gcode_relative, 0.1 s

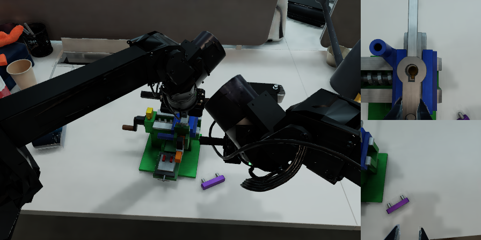R 283 -136 216, 63 -6 -78, -7 -100 2, 20. L 418 -14 166, 50 -4 -87, -9 -100 -1, 16. Camera -32 -36 616, 68 5 -73, 7 -100 0

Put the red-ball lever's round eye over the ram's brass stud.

T1 G91 G1 X0.0 Y0.0 Z0.0 A0.0 B0.0 C0.0 S19.6
T2 G91 G1 X-0.8 Y0.5 Z-1.3 A0.0 B0.0 C0.0 S0.0
